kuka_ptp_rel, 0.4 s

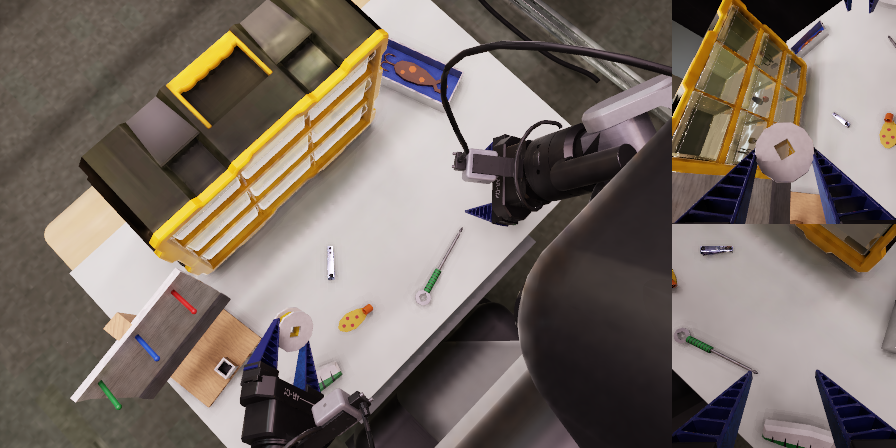R joints -4 -68 61 -113 -5 25 -52, 196 -236 95, 39 34 -86, 66 -75 0, 66. L joints 29 46 -26 -118 -61 -15 67, 226 114 229, 58 -71 -41, -70 -17 -70, 54. Camera 178 82 1016, 14 -14 -98, -71 -71 0

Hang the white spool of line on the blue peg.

R: GRIP(66.8)
L: PTP_REL {A1 10.73, A2 2.74, A3 23.82, A4 -4.73, A5 10.73, A6 -16.66, A7 9.71}
L: GRIP(12.8)
